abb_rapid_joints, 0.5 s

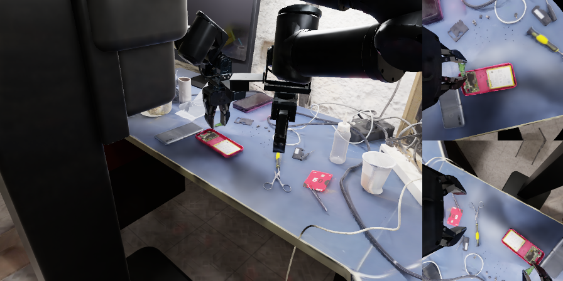R joints -16 -82 66 -151 36 41 69, 201 -259 121, 0 0 -100, 87 50 0, 80. L joints -58 21 -103 -118 -2 83 -52, 284 27 43, 1 1 -100, -95 32 0, 37. Camera -393 -602 516, 62 60 -51, 70 -72 0
T_ROB_R: MoveAbsJ [-16.0,-81.8,66.1,-150.6,35.8,41.5,68.7], vmax, fine, tool0;
T_ROB_R: g_MoveTo 80.2;
T_ROB_L: MoveAbsJ [-57.9,21.5,-103.4,-118.1,-2.0,82.5,-52.2], vmax, fine, tool0;
T_ROB_L: g_MoveTo 36.9;

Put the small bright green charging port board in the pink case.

T_ROB_R: g_MoveTo 79.4;
T_ROB_L: MoveAbsJ [-48.5,18.2,-100.1,-117.5,-15.5,89.4,-59.6], vmax, fine, tool0;
T_ROB_L: g_MoveTo 30.3;
